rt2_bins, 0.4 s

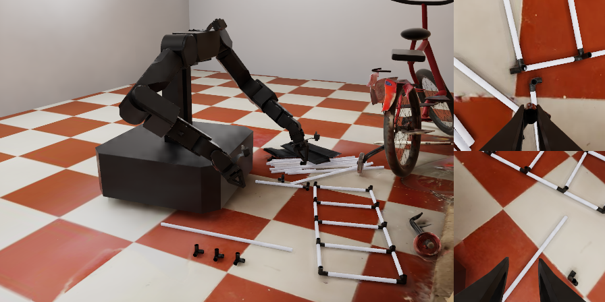R 424 -343 231, 51 35 -79, 59 -81 3, 33. L 577 220 141, 41 -21 -89, -6 -98 21, 14. Base. Camera 849 -1698 878, -32 88 -34, 94 34 0

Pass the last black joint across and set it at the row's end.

0 146 212 156 140 79 193 169 114 41 162 81 141 141 255 128 128 128
